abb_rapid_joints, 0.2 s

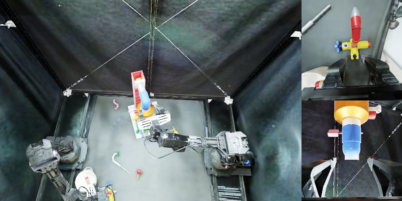R joints 2 9 -22 -58 81 -108, 164 0 401, 83 29 -48, -33 94 0, 61. L joints -62 10 39 45 44 -116, -231 229 14, 17 -47 -87, -94 -33 0, 43. Camera -207 7 1226, 44 -2 -90, 4 -100 4
T_ROB_R: MoveAbsJ [1.7,8.8,-21.6,-57.7,81.0,-108.2], vmax, fine, tool0;
T_ROB_R: g_MoveTo 60.6;
T_ROB_L: MoveAbsJ [-62.0,10.3,39.1,44.9,44.3,-115.9], vmax, fine, tool0;
T_ROB_L: g_MoveTo 43.4;

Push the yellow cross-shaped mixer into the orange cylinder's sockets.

T_ROB_R: g_MoveTo 62.0;
T_ROB_L: MoveAbsJ [-60.7,9.8,38.5,45.2,44.1,-115.3], vmax, fine, tool0;
T_ROB_L: g_MoveTo 38.6;
